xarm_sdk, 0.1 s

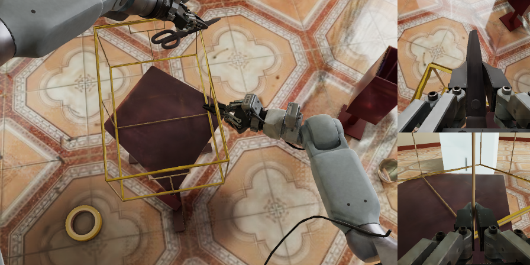R 574 46 319, 21 96 -17, 98 -21 1, 5. L 721 77 464, 37 -58 -73, -79 -61 9, 16. Camera 127 4 1186, 39 6 -92, 14 -99 0
right.set_servo_cartesian([574.4, 46.3, 318.9, 176.5, -80.0, 81.3])
right.set_gripper_position(45)
left.set_servo_cartesian([721.2, 77.5, 464.0, 173.1, -42.8, -47.4])
left.set_gripper_position(134)

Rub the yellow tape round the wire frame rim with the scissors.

right.set_servo_cartesian([573.2, 44.3, 311.2, 179.8, -79.0, 78.0])
right.set_gripper_position(0)
left.set_servo_cartesian([698.9, 70.5, 459.1, 172.4, -41.8, -50.9])
left.set_gripper_position(0)
